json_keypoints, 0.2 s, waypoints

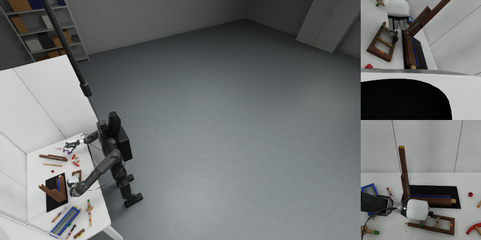R 404 -262 165, 54 80 -27, 67 -21 71, 44, tips -61 120 175, -55 187 167, -41 122 106, -58 127 97, -85 124 93. L 453 47 18, 47 -19 -86, -24 -97 8, 8, tips -6 139 181, -6 167 177, 5 124 115, 24 130 113, 45 130 116. Camera -29 1224 1692, -37 -59 -72, -84 53 0
{"right": {"points": [338.7, -358.1, 196.9, 382.1, -255.4, 142.0, 425.0, -269.2, 187.8], "thumb": [-61.2, 119.8, 174.8], "index": [-55.1, 187.1, 166.8], "middle": [-40.7, 121.9, 105.7], "ring": [-58.5, 127.2, 97.2], "little": [-85.2, 123.8, 92.6]}, "left": {"points": [396.1, 69.8, 120.9, 449.1, 32.9, 18.8, 456.0, 60.2, 16.4], "thumb": [-6.5, 138.9, 181.1], "index": [-6.0, 166.7, 177.3], "middle": [4.7, 123.7, 114.6], "ring": [23.5, 129.6, 112.7], "little": [44.6, 130.3, 116.5]}}

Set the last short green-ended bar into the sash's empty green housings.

{"right": {"points": [338.8, -358.1, 196.8, 380.1, -254.8, 139.8, 427.1, -269.9, 190.0], "index": [-55.1, 186.4, 166.8]}, "left": {"points": [393.7, 72.3, 114.8, 447.0, 41.5, 11.3, 451.9, 60.8, 10.0], "thumb": [-6.5, 138.7, 181.2], "index": [-6.0, 166.6, 177.3]}}
